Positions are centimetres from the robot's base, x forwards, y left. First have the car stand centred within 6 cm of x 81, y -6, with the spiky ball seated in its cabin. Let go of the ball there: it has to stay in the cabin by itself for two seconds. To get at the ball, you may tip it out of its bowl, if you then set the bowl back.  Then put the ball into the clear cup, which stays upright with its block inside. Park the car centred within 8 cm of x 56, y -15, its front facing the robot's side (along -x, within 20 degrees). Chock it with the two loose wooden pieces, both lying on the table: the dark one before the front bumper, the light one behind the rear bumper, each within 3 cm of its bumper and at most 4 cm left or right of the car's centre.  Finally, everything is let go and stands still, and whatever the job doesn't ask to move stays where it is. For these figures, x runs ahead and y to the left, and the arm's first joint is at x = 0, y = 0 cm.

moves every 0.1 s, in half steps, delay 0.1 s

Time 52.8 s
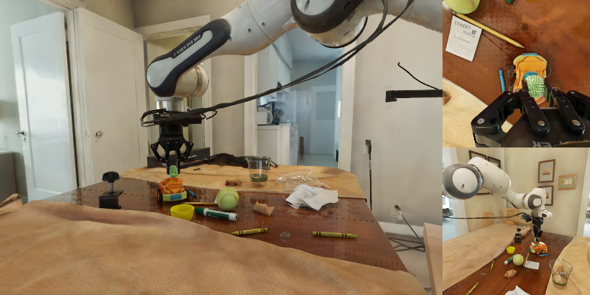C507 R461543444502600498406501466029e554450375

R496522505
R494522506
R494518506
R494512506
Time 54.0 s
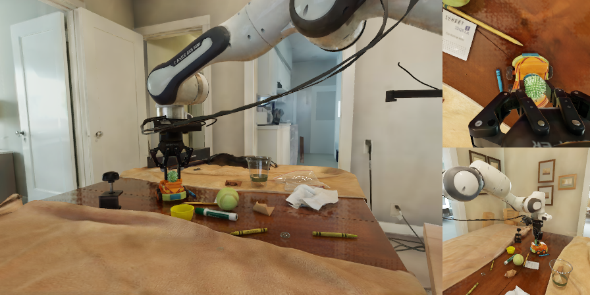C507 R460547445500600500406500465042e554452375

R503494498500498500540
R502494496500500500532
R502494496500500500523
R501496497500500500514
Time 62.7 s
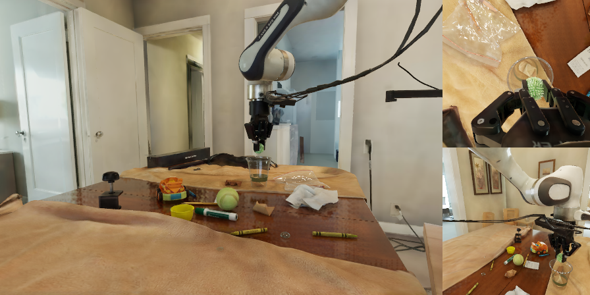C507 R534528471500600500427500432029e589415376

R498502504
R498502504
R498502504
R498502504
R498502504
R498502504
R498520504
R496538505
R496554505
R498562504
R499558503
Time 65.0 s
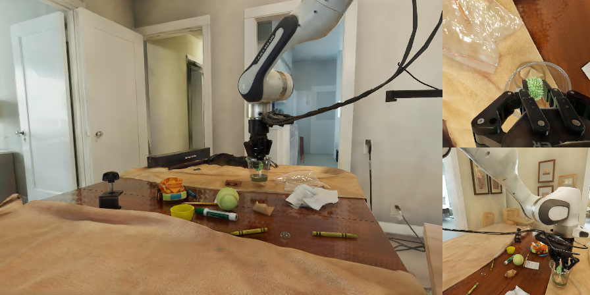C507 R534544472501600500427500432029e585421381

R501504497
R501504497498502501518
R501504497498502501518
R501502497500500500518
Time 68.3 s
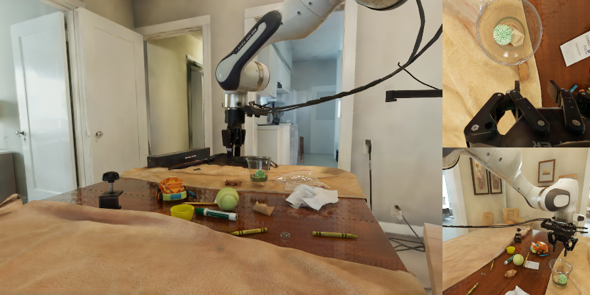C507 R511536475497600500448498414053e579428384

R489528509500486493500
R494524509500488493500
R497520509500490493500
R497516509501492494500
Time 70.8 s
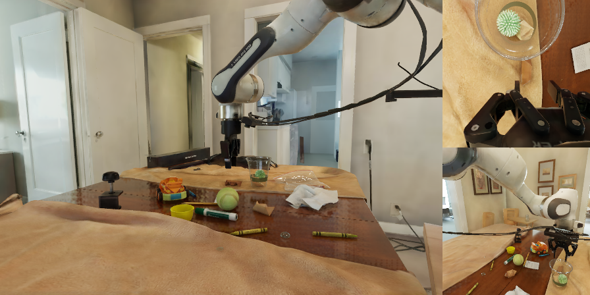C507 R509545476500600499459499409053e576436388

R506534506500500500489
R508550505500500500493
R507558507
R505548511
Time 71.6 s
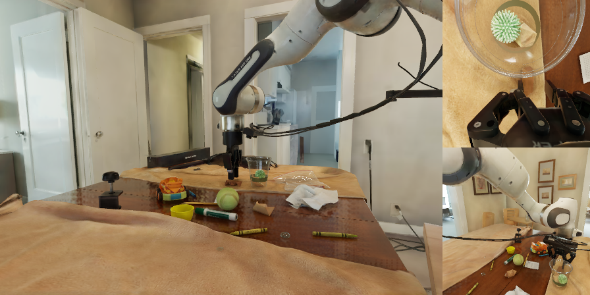C507 R511555475502600497459498409042e575440390

R495522515507500503500
R495522515505500504500
R495522515505500504500
R495522515505500504500
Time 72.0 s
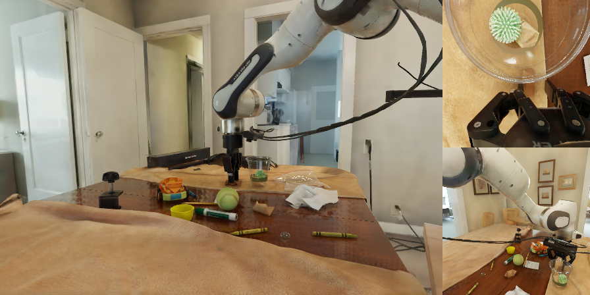C507 R511558475502600497459498409042e575441390

R495524515505500504500
R495518515505500504500
R495512515505500504500
R495508515505500504500
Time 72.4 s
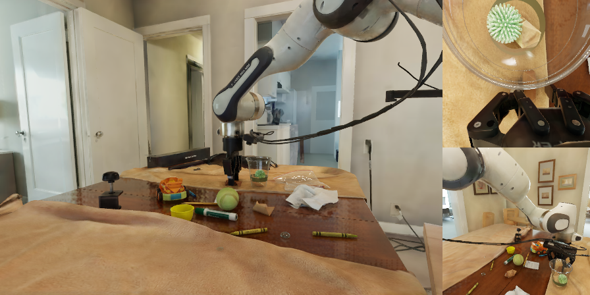C507 R511560475502600497459498409042e575443391

R495504515505500504500
R496504512
R498504508
R499502503
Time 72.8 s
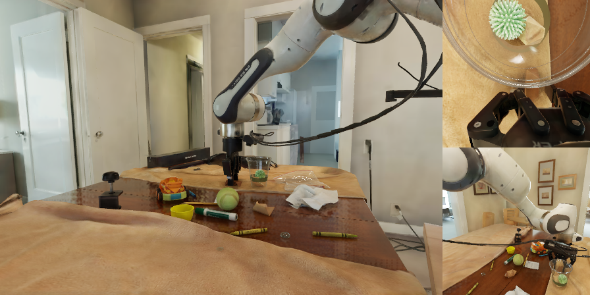C507 R511561477501600499459499409042e575443391

hold
hold
hold
R502500499500500500460
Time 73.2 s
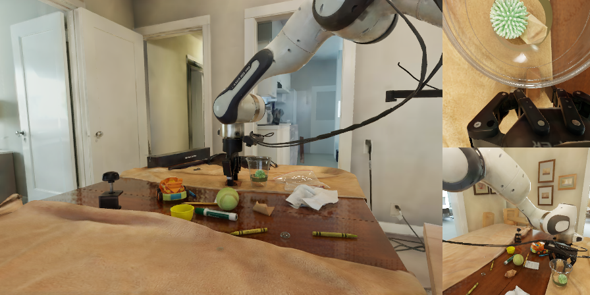C507 R511561477500600499459499409042e575444391

R502500499500500500460
R502500499500500500461
R502500499500500500471
R502500499500500500479
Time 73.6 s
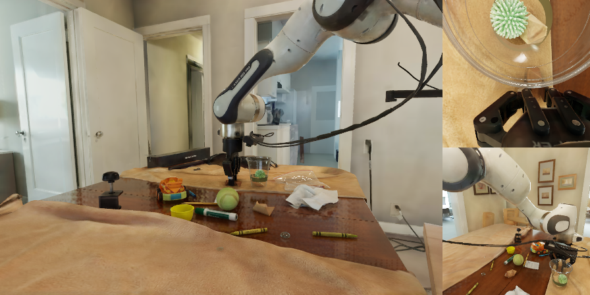C507 R511561477500600499459499409022e575443391

R502500499500500500479
R502500499500500500479
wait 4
R501476497
R501454497
R491424479500488500490
R485402459500478500490
R491402424498468497490
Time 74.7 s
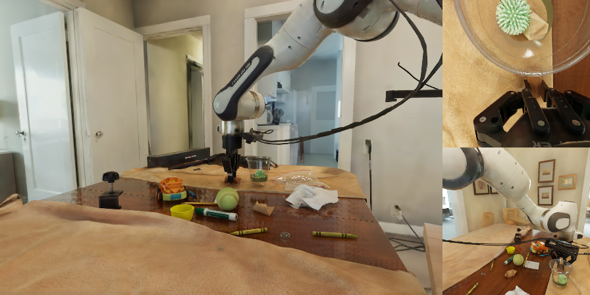C507 R509557478499600501461501408022e575441390

R503410398495464496490
R524430384494462494490
R542444382496460493490
R557458386498462494490
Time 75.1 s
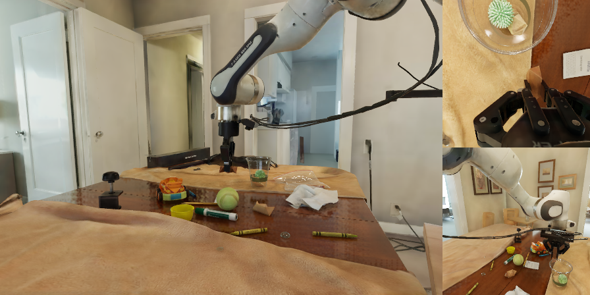C507 R507545468499600500478500403022e577431384

R562466390499462496490
R567472394501462497490
R570474399502462499490
R572478402502462499490
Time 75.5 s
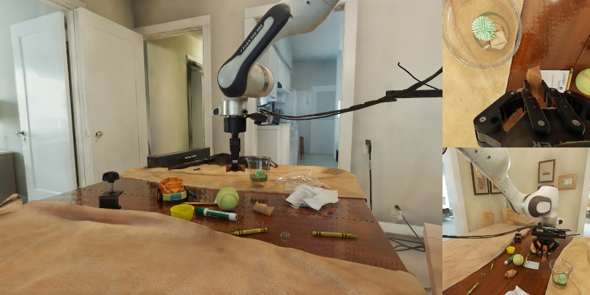C507 R513542454500600499496499400022e582420377

R572478405502462499490
R574482409502462499490
R573482411503462501490
R573484414503462501490
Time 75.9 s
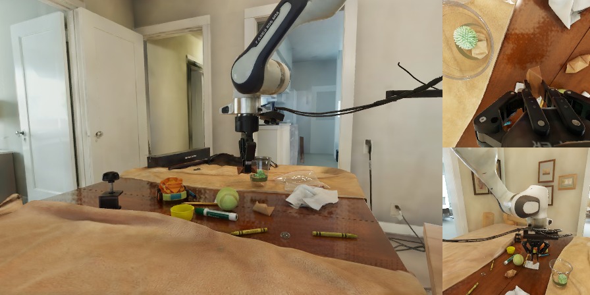C507 R522542442501600498515498401022e588411370

R573486414503464501490
R570490414503464501490
R567492413503464501490
R565496412503464501490
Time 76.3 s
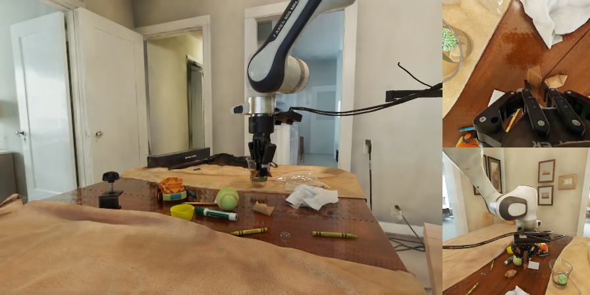C507 R532543431501600499533498406022e594405363

R561500415503464501490
R555506416502464503490
R551514417502464503490
R540526422502464503490
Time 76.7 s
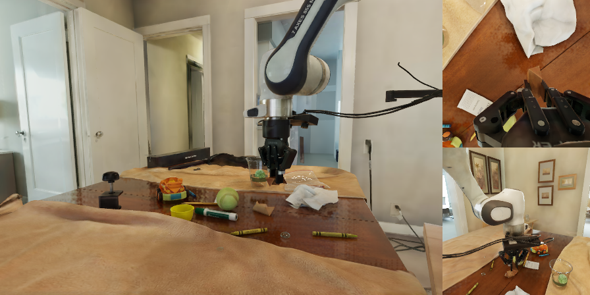C507 R540545420501600499550498413022e598402357

R531534430502466503490
R518526450501474502490
R510528472503484501490
R502528489503492501490
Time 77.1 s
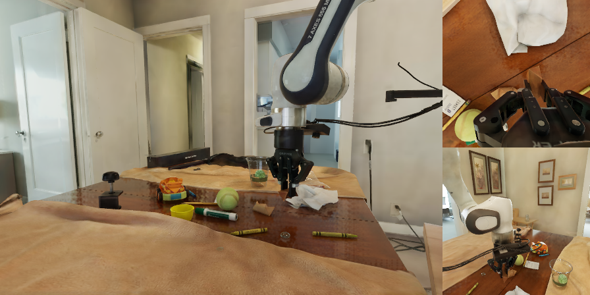C507 R545552410501600499562498422022e598401355

R498534497503494501490
R496532501
R496530505
R494524509
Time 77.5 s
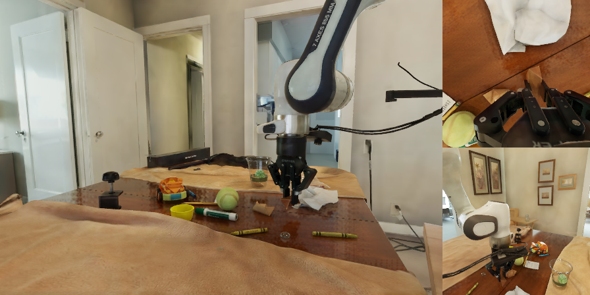C507 R546556408501600499565499424022e597402357

R493520512
R490512511
R488512515
R485512517
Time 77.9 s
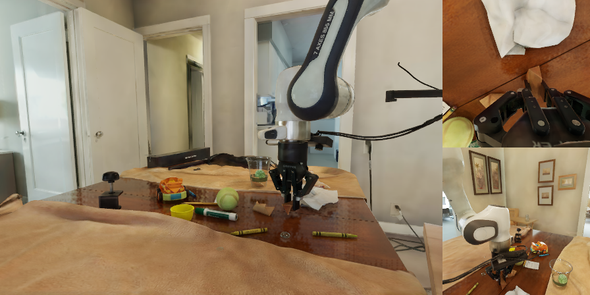C507 R547560408501600499566499425022e596404361

R483514518
R483512518
R484508515
R484504513
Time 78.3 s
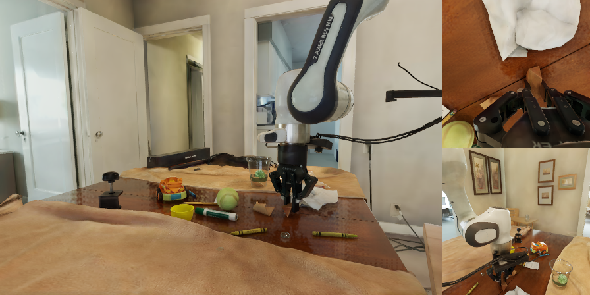C507 R547561409500600499566499425022e595404362

R485500510
R485500510
R488500508
R492500505
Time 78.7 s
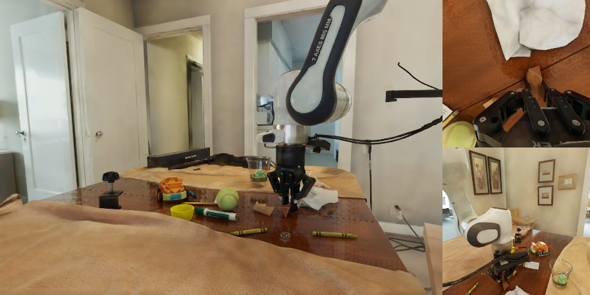C507 R545561410500600500565500424022e595405363

hold
hold
hold
hold
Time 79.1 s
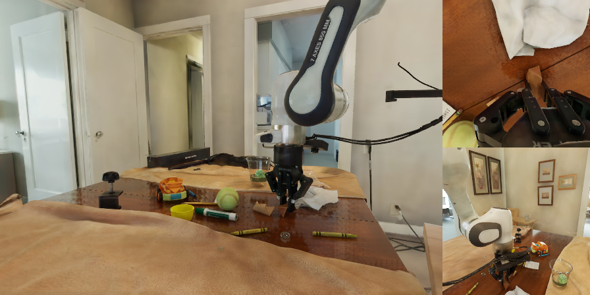C507 R544562411500600500565500424022e594405364

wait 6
R503498498500500500514
R503498498500500500513
R503498498500500500513
R503498498500500500505
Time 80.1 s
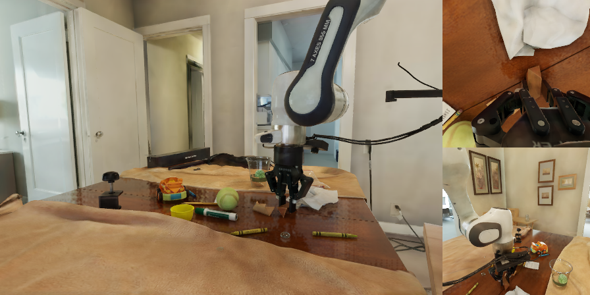C507 R544562411500600500565500424032e594405364

hold
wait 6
R502472499
R500444500
R497434499500512500500
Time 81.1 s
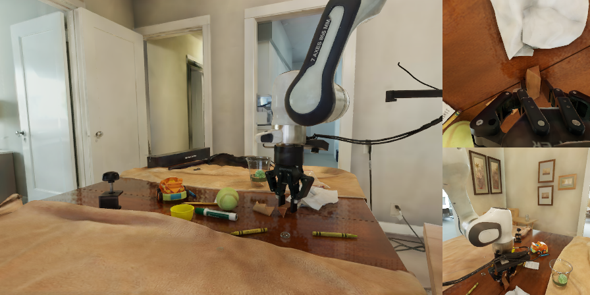C507 R545560411501600500565500424034e595404362

R496434498498524501500
R494448494498538501500
R491464494498546501500
R486476493498552501500
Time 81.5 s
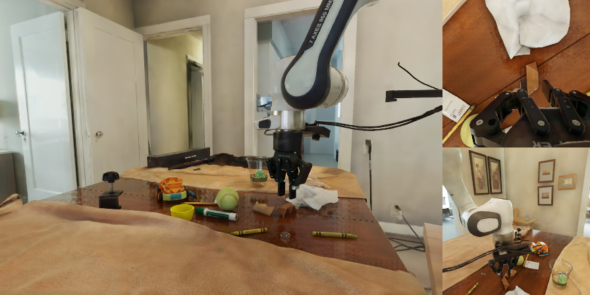C507 R544552412501600501555500416034e598401356

R480482492498554501500
R477482491498554501500
R475482495496554501500
R476480499496554501500
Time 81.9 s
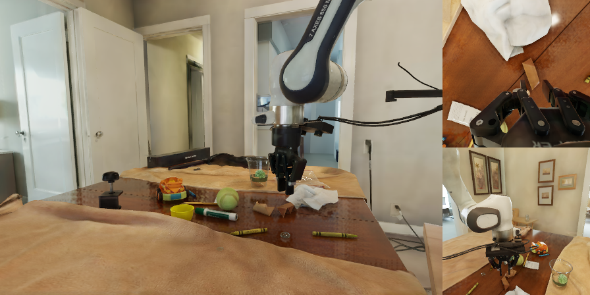C507 R543549411501600501531501405034e599400354

R473480503498556501500
R473480506498556501500
R472482504498556501500
R470484505497554499518
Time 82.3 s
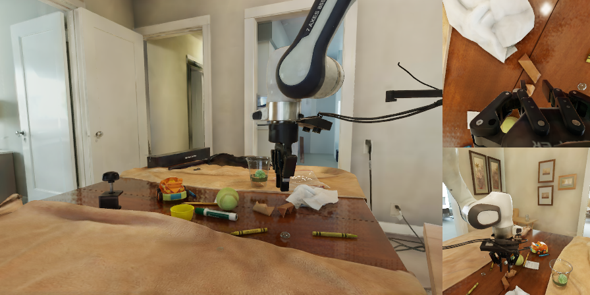C507 R541547411501600501504501400034e599400352

R468484506496554501518
R468488506497554502515
R467490507497556502505
R467494505497556499500
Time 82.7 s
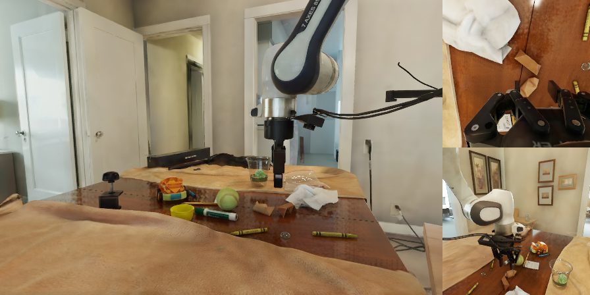C507 R538545412500600501477501403052e598400352

R464498504496556501500
R463502505496554501500
R466508506496552501500
R471512507496540501500
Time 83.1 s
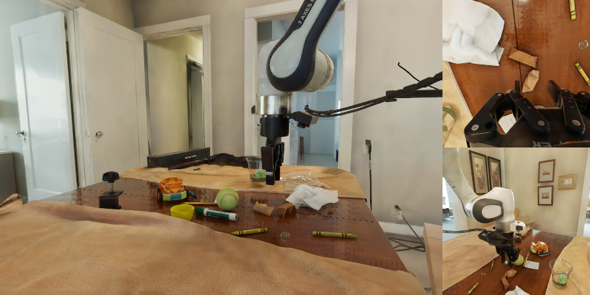C507 R534543412500600501451501413052e598400351

R471514507496538501500
R469514508496540501500
R471514507496534501500
R471510507494534499500
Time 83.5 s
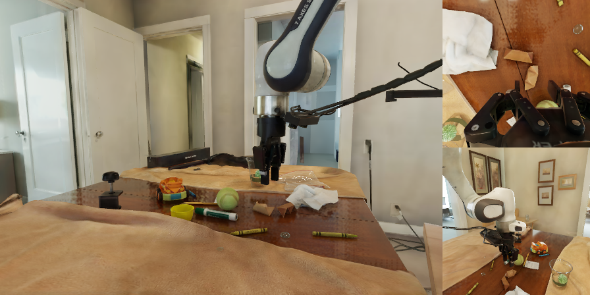C507 R532543412500600501435501424052e597400352

R473506506494536499500
R476506506494528499500
R479508504497516499500
R482510502496508501500
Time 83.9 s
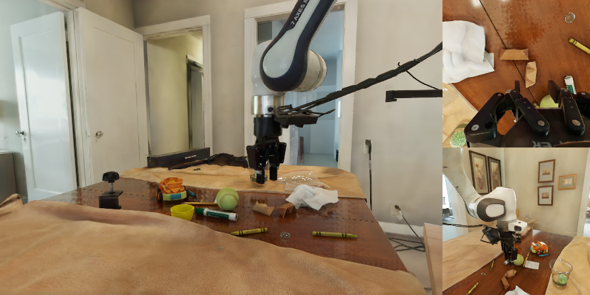C507 R531543413500600501425501434052e596401353

R485512503496506501500
R485512503496504501500
R485512503
R487510502
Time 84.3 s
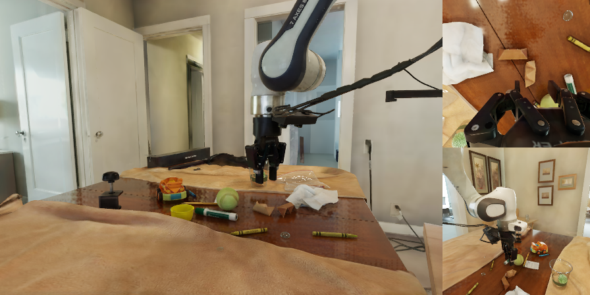C507 R530543413500600501423500436052e595401353

R491508501
R494504502
hold
hold
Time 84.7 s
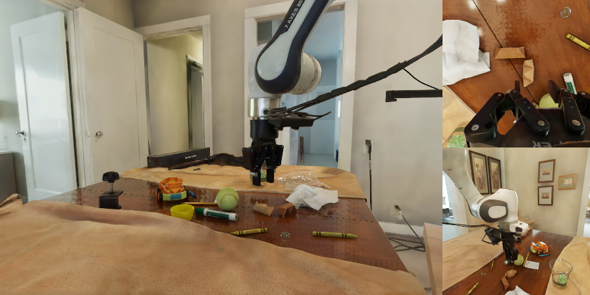C507 R528545413500600499423499437052e594402355

R503496501
R503498498
R503498498
R503498498
R503498498
R503498498
R503498498
R503498498
R502518499
R500538500
R502558499
R498568501
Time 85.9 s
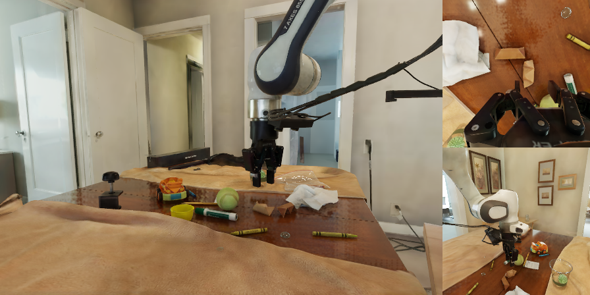C507 R529546413501600498423499437052e593402356

R496568505
R494554506
R494546509
R492538510506498501500
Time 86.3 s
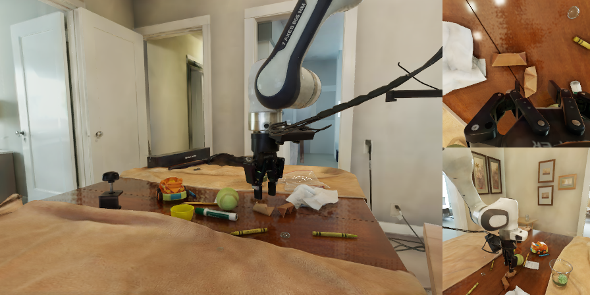C507 R529554412501600497422499437052e590405359

R492534510506498501500
R490526511506498501500
R489526512507500503500
R490526514507500503500
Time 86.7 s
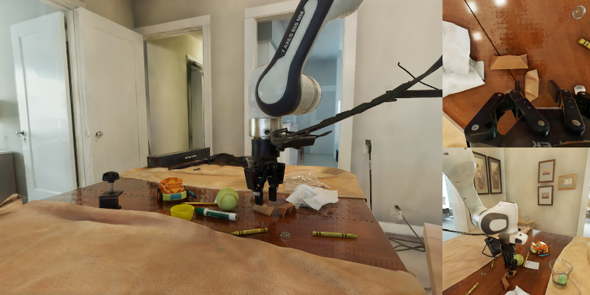C507 R530557411501600497423499436052e588407361

R490530514507500503500
R489530512
R489526512
R488520510
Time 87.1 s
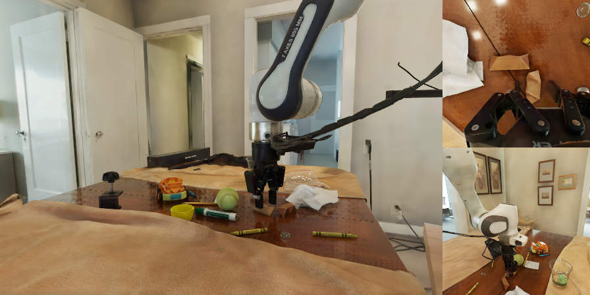C507 R530560412501600497423499436052e587408362

R489514512
R487510513
R487510513
R489510512
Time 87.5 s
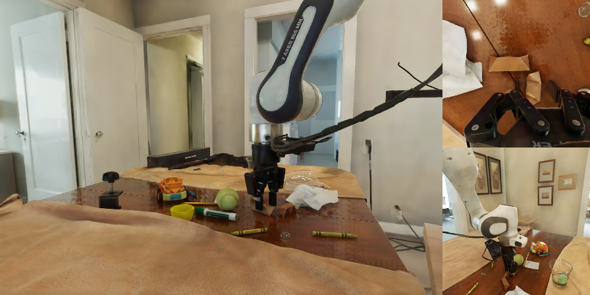C507 R530561412501600498423499436052e586408363

R491510508
R494508506
R496506505
hold
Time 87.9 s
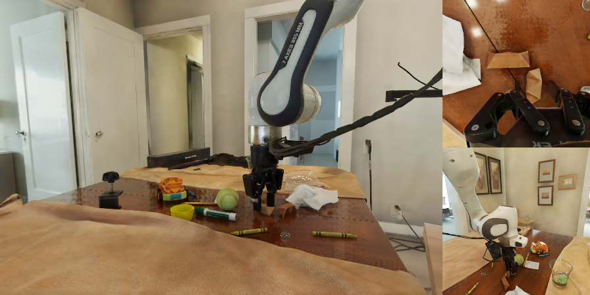C507 R529562413500600500423500436052e585409364

hold
hold
hold
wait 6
R502498499499500498460
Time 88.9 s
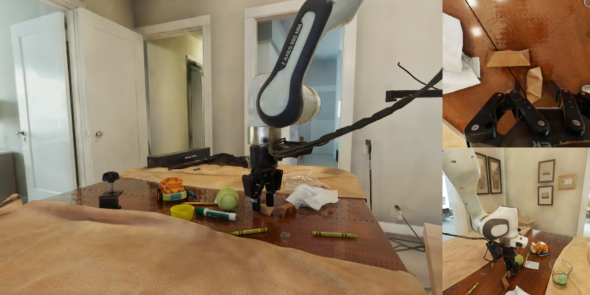C507 R528562413500600500423500436052e585409364

R502498499499500498460
R502498499499500498460
R502498499499500498461
R502498499499500498471
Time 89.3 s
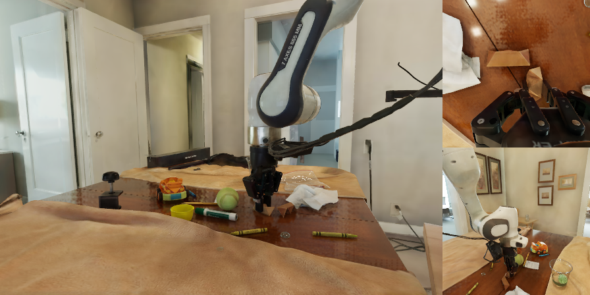C507 R528562413500600500423500436025e585409364

R502498499499500498479
R502498499499500498479
R502498499499500498479
hold
hold
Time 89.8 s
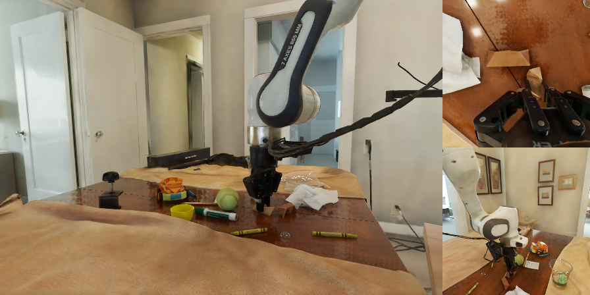C507 R528562413500600500423500436021e585409364

hold
hold
R497478502
R494456506
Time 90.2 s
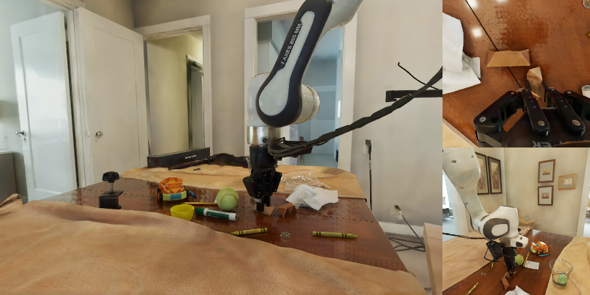C507 R528562413501600499423500436021e586409364

R494438509501490502490
R494430506501478502490
R495442510499462503490
R495456515498452501490
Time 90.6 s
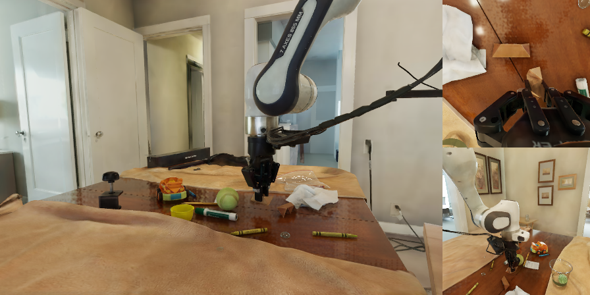C507 R527553415501600501428501431021e588406361

R495474525497448502490
R493484533497446502490
R491492537497444502490
R489496538497444502490
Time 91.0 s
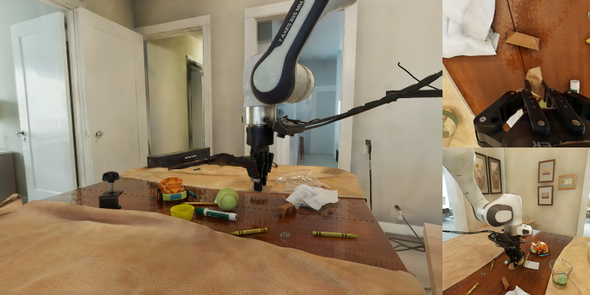C507 R527549419502600501445501417021e590405360

R485502539497442502490
R483506540497442502490
R481508541497442502490
R481510544497442502490
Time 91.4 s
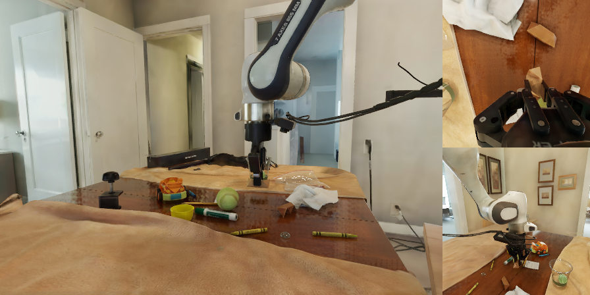C507 R526547425502600501473501404021e591406363

R481510544497442502490
R481510544497442502490
R479510545497442502490
R479510545498442504490
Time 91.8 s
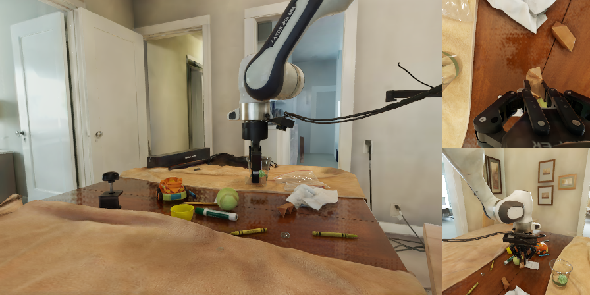C507 R525546431502600501500501400021e590408366

R479512545498442504490
R478512543496442505490
R478514543495442503490
R478514543495442503490
